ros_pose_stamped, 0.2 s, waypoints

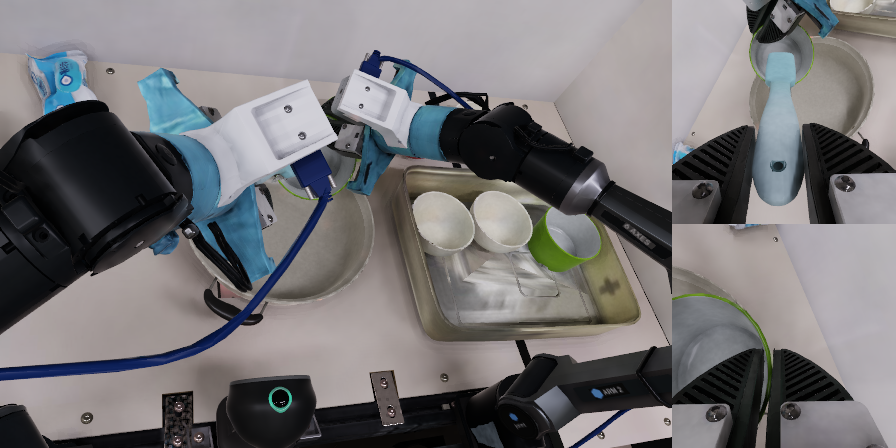R 356 -52 217, 63 43 -64, 77 -37 51, 6. L 187 94 328, 55 -47 -69, -82 -45 -36, 30. Camera -107 193 734, 48 -35 -80, -18 -94 30
right_pose: {position: {x: 0.3564, y: -0.0524, z: 0.2168}, orientation: {x: 0.711, y: 0.562, z: 0.421, w: 0.029}}
right_gripper: {position: 0.0056}
left_pose: {position: {x: 0.1867, y: 0.0943, z: 0.3279}, orientation: {x: 0.755, y: -0.525, z: 0.392, w: 0.037}}
left_gripper: {position: 0.0305}

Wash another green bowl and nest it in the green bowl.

right_pose: {position: {x: 0.3551, y: -0.0325, z: 0.2084}, orientation: {x: 0.614, y: 0.610, z: 0.495, w: 0.077}}
right_gripper: {position: 0.0000}
left_pose: {position: {x: 0.2093, y: 0.1228, z: 0.3182}, orientation: {x: 0.819, y: -0.425, z: 0.380, w: 0.055}}
left_gripper: {position: 0.0000}
